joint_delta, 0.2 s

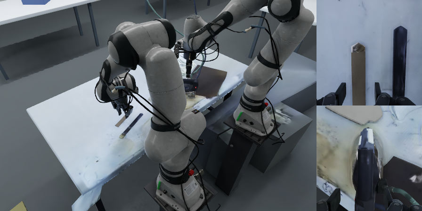R joints -1 -13 13 -152 4 139 -32, 399 -223 170, 0 -1 -100, 65 -76 1, 68. L joints 1 18 -9 -139 7 157 57, 488 225 40, 1 0 -100, -95 -31 -1, 47. Camera -326 682 950, 55 -49 -68, -67 -74 0

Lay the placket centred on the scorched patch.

R500500500500500500500499 L498516504515503493498501
